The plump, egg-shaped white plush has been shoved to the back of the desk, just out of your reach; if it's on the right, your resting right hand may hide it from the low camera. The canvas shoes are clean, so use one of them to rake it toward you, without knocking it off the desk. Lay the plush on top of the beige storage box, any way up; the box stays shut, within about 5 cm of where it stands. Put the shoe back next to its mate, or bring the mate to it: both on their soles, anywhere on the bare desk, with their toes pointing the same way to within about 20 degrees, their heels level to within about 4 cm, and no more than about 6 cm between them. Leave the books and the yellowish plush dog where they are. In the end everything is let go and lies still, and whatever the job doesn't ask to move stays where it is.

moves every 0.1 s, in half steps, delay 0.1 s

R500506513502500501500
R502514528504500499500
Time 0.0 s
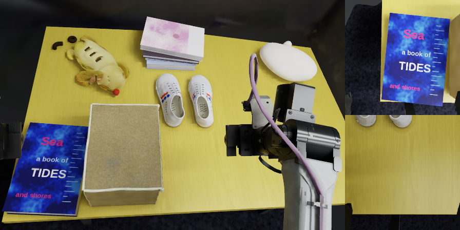C558 R566648326496589546600500509090 L427645316496588547599499510090

R504536564511500499500
R508552598517500499500
R508566626526502497500
R505568642533502495500
R500570646541502496500
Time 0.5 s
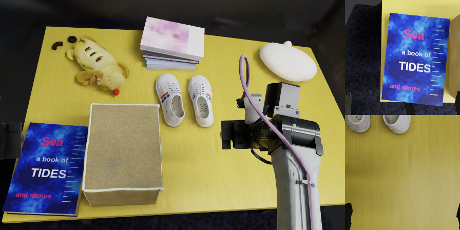C558 R567660337497588547600499509090 L427645316496588547599499510090

R499568648545502497500
R496568639549502498500
R492564631551502499500
R486560615552502499500
R483556604554502500500
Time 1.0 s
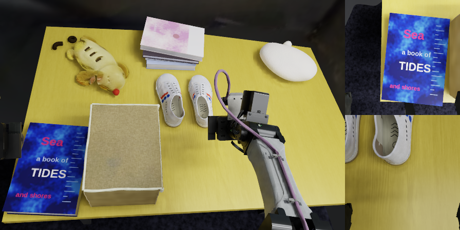C558 R566682356497581559600497509090 L427645316496588547599499510090

R483548585554504500500
R482540572556504500500
R481526557556502502500
R480514544556502502500
R485492537549502502500
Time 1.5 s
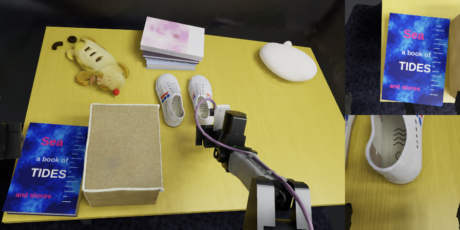C558 R563702363497568573600495509090 L427645316496588547599499510090

R488476534543502503500
R492462533535502502500
R495462530527502502500
R496472522518502501500
R495482515512502502500
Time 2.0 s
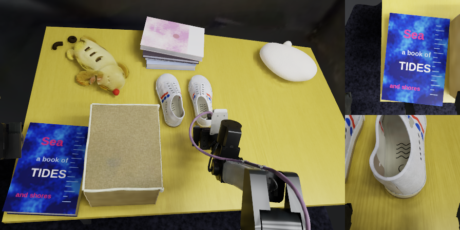C558 R561703366497556583600494508090 L427645316496588547599499510090

R495488511510502503500
R495492509508502502500
R496492507506502502500
R496494507506502502500
R494494506
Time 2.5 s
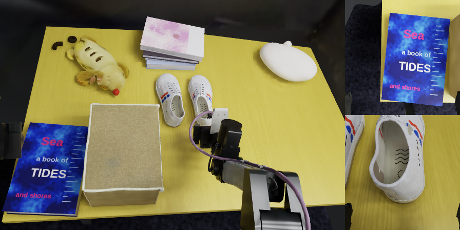C558 R561702367497554584600494507090 L427645316496588547599499510090

R494494506
R494494506
R496494507
R496494507
R496496505
R496496505
R496496505
R497496503
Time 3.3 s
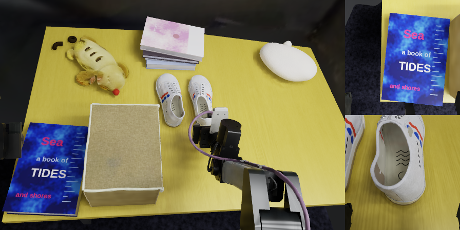C558 R561701367497553585600495507090 L427645316496588547599499510090

R497496503
R497496503
R497496503
R497496503
R499498504
R499498504
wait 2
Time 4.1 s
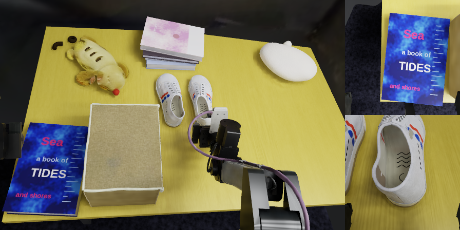C558 R561701368497552585600495506090 L427645316496588547599499510090

hold
R500504506504500499500
R499508510508498500500
R497522522516498501500
R495526532525498501500
R494526546531498501500
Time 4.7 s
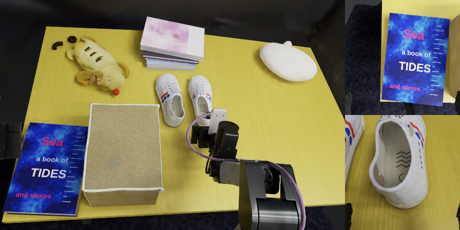C558 R561705369497550587600495506090 L427645316496588547599499510090

R492514554535498502500
R493496565533498502500
R493480577531498501500
R495470584527498502500
R496478576518498501500
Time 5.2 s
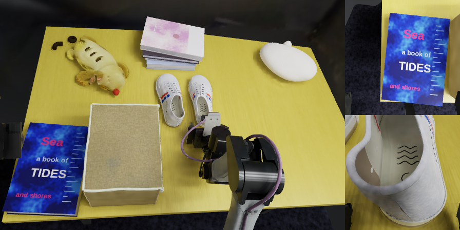C558 R560715378497541591600495506090 L427645316496588547599499510090

R496488549510498501500
R496494528506498500500
R496496513504498501460
R497494511504498501460
R497490511504498501460
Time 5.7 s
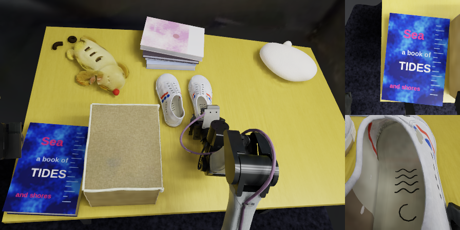C558 R560714384497536593600494505069 L427645316496588547599499510090

R497490511504498501460
R497490511504498501460
R497490511504498501460
R497490511
R497490511
R497492511
R497490511
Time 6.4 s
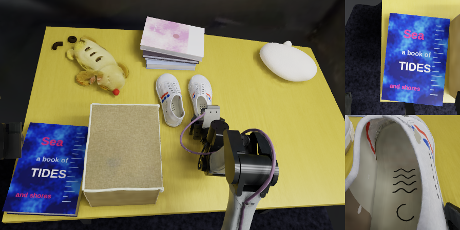C558 R560714385497536593600494505067 L427645316496588547599499510090

R497490510
R496492507
R496492505
R496492505
R496492505
R496492505
R496492505
R496492505
R496492505
R496492505
R497492503
R497492503
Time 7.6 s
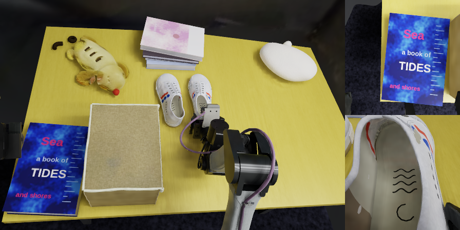C558 R560714385497536593600495505067 L427645316496588547599499510090

R499492504
R497492503
R498492501
R499492502
R498492501
R499492502
R499492502
R498492501
R498492501
R499492502
R499492502
R498492501
R499492502
R499482502
R499472504506498500490
R502430509515498500490
R504390514523498499490
R507348512530498499490
R513314512536500498490
R528318511532504497490
R538342505524508497490
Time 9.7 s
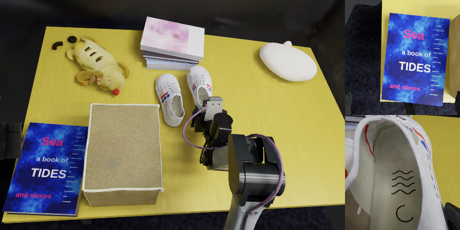C558 R559700387494529595600495507066 L427645316496588547599499510090

R557378511516512496490
R573400520511518497490
R591408530511522497490
R602406535513526498490
R614404539518528497490
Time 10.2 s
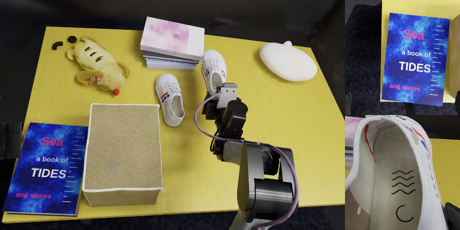C558 R568686391500526596600495501066 L427645316496588547599499510090

R619404540518530495490
R627416536518532497490
R630432533514532496490
R631446523511532497490
R630448519509532497490
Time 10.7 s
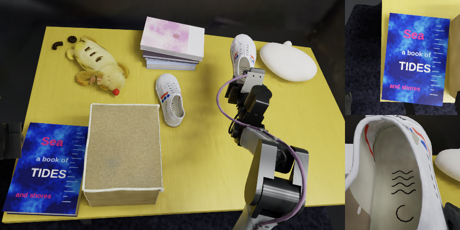C558 R589675400515520597599495485066 L427645316496588547599499510090

R632440513511532497490
R633432511514532496490
R630428504516532496490
R628430499516532496490
R612436494514528496490
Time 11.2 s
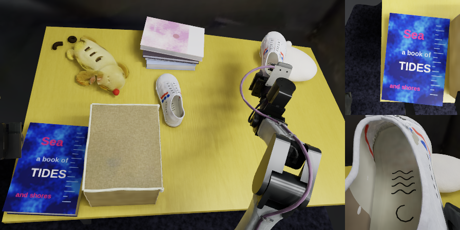C558 R612670403531519593595495469066 L427645316496588547599499510090

R598442492512524495490
R574448491510520495490
R555452492510516495490
R538454491510512495490
R530454492512510495490
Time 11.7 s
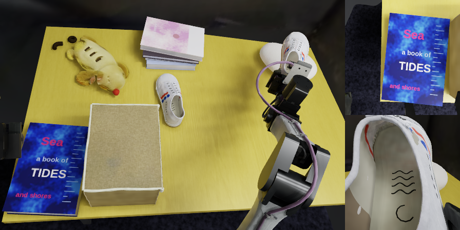C558 R625668403540519590592495460066 L427645316496588547599499510090

R523454492512508495490
R523452494512508493490
R523450494512508493490
R523450494512508493490
R523450494512508493490
R523448494512508493490
R523448494515508492490
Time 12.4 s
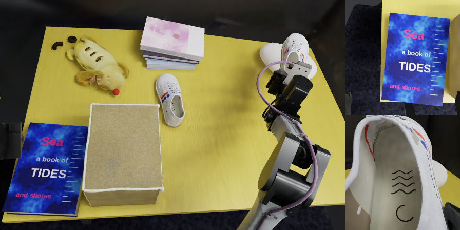C558 R625669403540520589591496460066 L427645316496588547599499510090

R521450494512508493490
R519454493512508493490
R518454495512506493490
R518454495512506493490
R518454495512506493490
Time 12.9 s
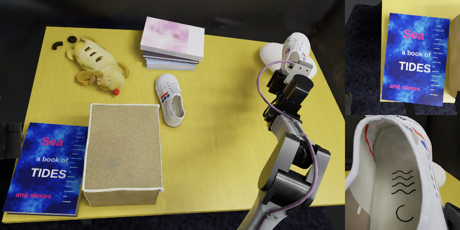C558 R626668403541519589591496459066 L427645316496588547599499510090

R528450504515508492490
R539444516517510491490
R559454547517510491490
R573468570513512491490
R577496584506510495490
R572522587498510499490
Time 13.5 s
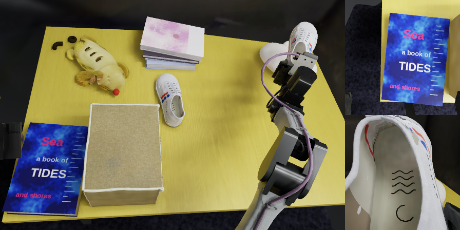C558 R632665413543512589590496457066 L427645316496588547599499510090

R561534575493508502490
R552536564491506503490
R540536539488506505490
R533530523486506504490
R521538500479506508490
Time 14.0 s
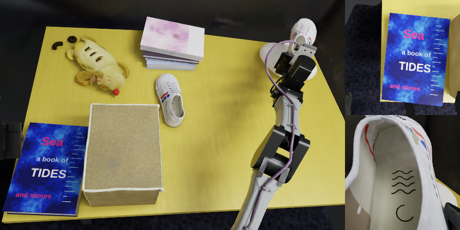C558 R641674430544516588590495456066 L427645316496588547599499510090

R514546488474506511490
R509556476469504514490
R507560471469504514490
R504562468469504514490
R502562465469504514490
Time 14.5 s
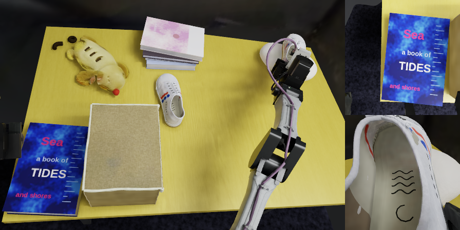C558 R640686428542536584590495457066 L427645316496588547599499510090

R500554460469504512490
R496556451467504513490
R487550431464504516490
R476542413459504517490
R471538401459504519490
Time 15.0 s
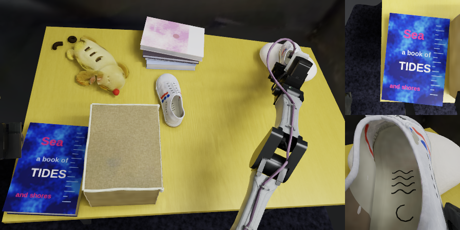C558 R639688425540543581590495458066 L427645316496588547599499510090

R470538399459504517490
R467540394462504516490
R465540389464504516490
R461544380467504513490
R457546374471504512490
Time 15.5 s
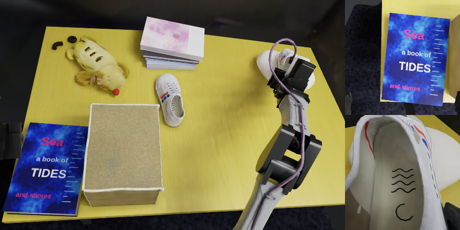C558 R633685412538552576591495458066 L427645316496588547599499510090

R455548367474504511490
R455548367476504510490
R455548367479504508490
R454548369479504508490
R454546369481504509490
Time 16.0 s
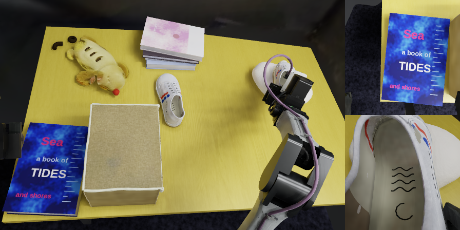C558 R624685393538555575591495458065 L427645316496588547599499510090

R454544369481504507490
R452544368481504507490
R454542369481506507490
R454542369481506507490
R454540369481506507490
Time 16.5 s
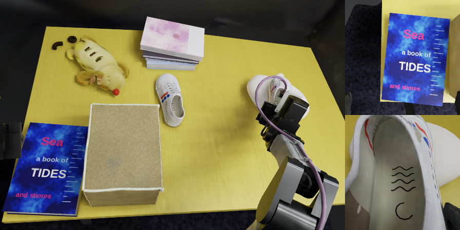C558 R615685373538555575591495458065 L427645316496588547599499510090

R455538373484506506490
R456534376484506506490
R469510403489506503490
R480484427494506500490
R495452461501504496490
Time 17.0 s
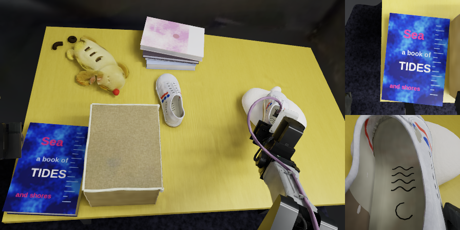C558 R607684356538556574590495458065 L427645316496588547599499510090

R505426483511504493490
R512420495515504492490
R513416504517504491490
R511428503516504490490
R511444499513504491490
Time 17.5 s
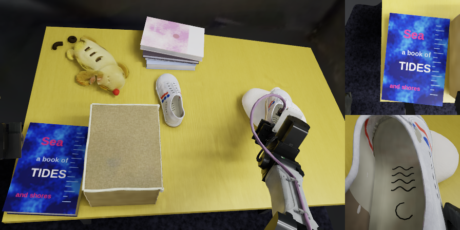C558 R606677354538554575590495457065 L427645316496588547599499510090

R510458495511504493490
R511462493508504494490
R508460494508504494490
R508460494508504494490
R509458497511504493490
